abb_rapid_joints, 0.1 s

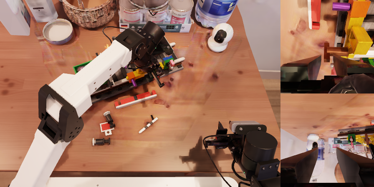R joints 10 27 22 -30 7 3, 228 -273 137, 81 6 -58, -7 100 0, 32. L joints -40 139 135 -63 10 23, 421 -67 103, 19 -36 -91, 89 45 1, 22. Camera 3 -4 784, 45 -2 -90, 2 -100 3
T_ROB_R: MoveAbsJ [10.0,27.3,22.5,-30.3,7.3,3.0], vmax, fine, tool0;
T_ROB_R: g_MoveTo 31.7;
T_ROB_L: MoveAbsJ [-39.8,139.3,135.4,-62.8,10.2,23.3], vmax, fine, tool0;
T_ROB_L: g_MoveTo 21.7;

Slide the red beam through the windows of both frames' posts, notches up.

T_ROB_R: MoveAbsJ [-0.6,23.6,23.7,-34.9,4.3,0.9], vmax, fine, tool0;
T_ROB_R: g_MoveTo 30.8;
T_ROB_L: MoveAbsJ [-39.5,137.4,135.5,-64.1,11.0,24.1], vmax, fine, tool0;
T_ROB_L: g_MoveTo 21.1;
